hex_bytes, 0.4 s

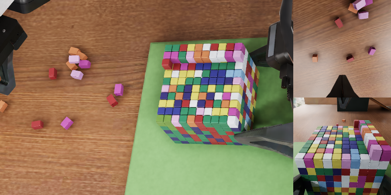R -151 670 336, -98 14 17, 17 0 99, 81. L -410 630 382, -4 99 -15, 87 -4 -49, 0. Camera 698, -33 83 44, 93 37 0

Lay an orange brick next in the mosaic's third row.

8008008008008008002C67E17558E28246CA878FFF
